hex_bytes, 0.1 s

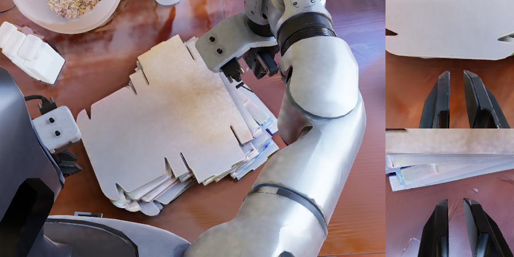R -66 672 322, -24 96 -14, -43 2 90, 14. L -337 665 194, 30 94 15, 46 -1 -89, 13. Camera 721, -22 92 33, 97 23 0

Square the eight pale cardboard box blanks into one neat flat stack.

8018018068068017F7D698017F27FE8157FB804D95
